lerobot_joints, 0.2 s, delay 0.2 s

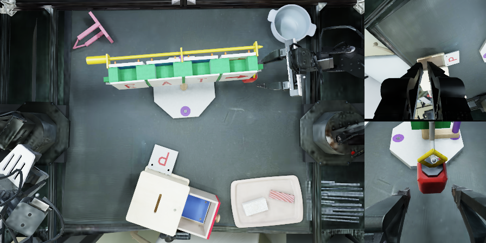R joints -73 -9 61 83 61 -137, 166 -219 118, -7 88 -47, 100 8 -1, 51. L joints -34 -38 22 1 91 -2, -99 306 291, -13 -20 -97, 84 -55 0, 5. Camera 4 -9 862, 4 1 -100, 0 -100 -1
{"right_j1.pos": -73.3, "right_j2.pos": -9.1, "right_j3.pos": 61.4, "right_j4.pos": 82.6, "right_j5.pos": 61.1, "right_j6.pos": -137.3, "right_grip.pos": 83, "left_j1.pos": -33.9, "left_j2.pos": -38.0, "left_j3.pos": 22.5, "left_j4.pos": 0.6, "left_j5.pos": 91.1, "left_j6.pos": -1.8, "left_grip.pos": 8}

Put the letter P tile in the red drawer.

{"right_j1.pos": -86.6, "right_j2.pos": -15.9, "right_j3.pos": 60.2, "right_j4.pos": 73.9, "right_j5.pos": 74.5, "right_j6.pos": -132.0, "right_grip.pos": 84, "left_j1.pos": -33.9, "left_j2.pos": -38.0, "left_j3.pos": 22.5, "left_j4.pos": 0.6, "left_j5.pos": 91.1, "left_j6.pos": -1.8, "left_grip.pos": 7}
